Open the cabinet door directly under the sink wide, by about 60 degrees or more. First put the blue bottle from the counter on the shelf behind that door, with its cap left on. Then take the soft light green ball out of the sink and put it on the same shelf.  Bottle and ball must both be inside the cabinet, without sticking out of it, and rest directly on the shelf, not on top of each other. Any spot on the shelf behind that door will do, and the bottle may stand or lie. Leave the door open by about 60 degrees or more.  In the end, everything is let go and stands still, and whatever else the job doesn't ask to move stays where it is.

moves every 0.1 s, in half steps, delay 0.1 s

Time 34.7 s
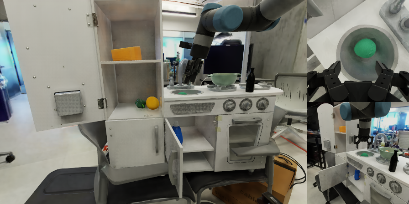C516 R540526425476596515553500585068

R503508539498486494500
R502504523499492496500
R502500513
R500500507
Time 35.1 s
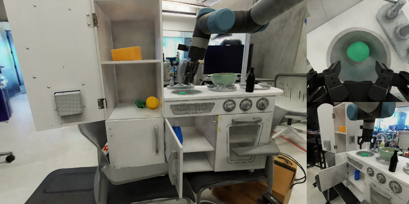C516 R541528430478597511547500588068

R501498504
R500498503
hold
hold
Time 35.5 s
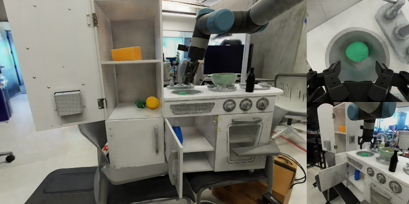C516 R541528431479597511546500589068

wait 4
R496518501498498501500
R491536504500494500500
R485562506500492500500
R479582508501492502500
R477588509501492502500
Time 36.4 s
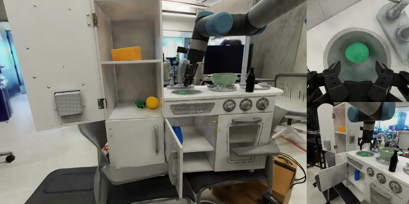C516 R540531431479597511544500590068

R477588506
R482578505
R483568504
R487558502
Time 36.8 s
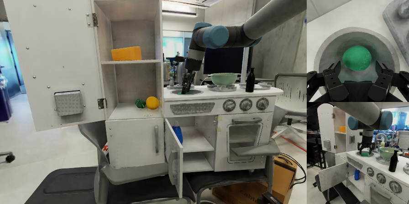C516 R537540433478597511542500591068

R490550502
R493536500
R494526499
R496514498498500501460
